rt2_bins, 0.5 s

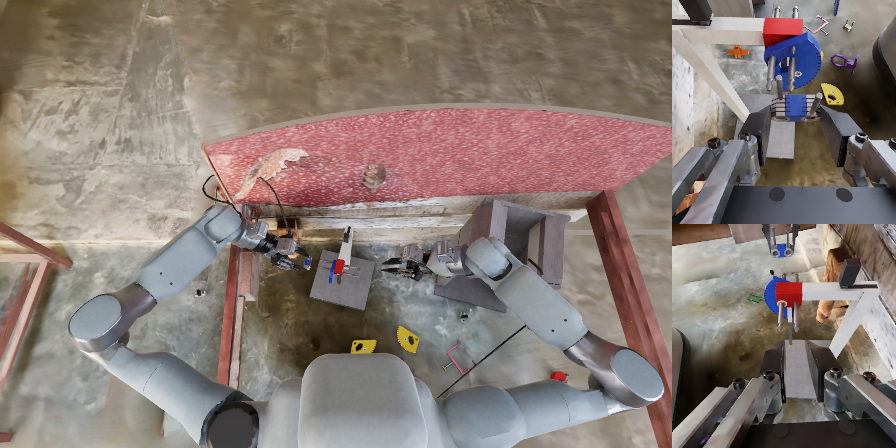R 395 -117 466, 14 75 -65, 98 -18 0, 18. L 428 113 414, -14 -69 -71, -98 20 0, 40. Camera 53 30 1549, 40 -1 -91, -1 -100 0

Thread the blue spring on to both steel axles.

0 128 128 128 128 128 128 207 134 118 117 129 128 120 255
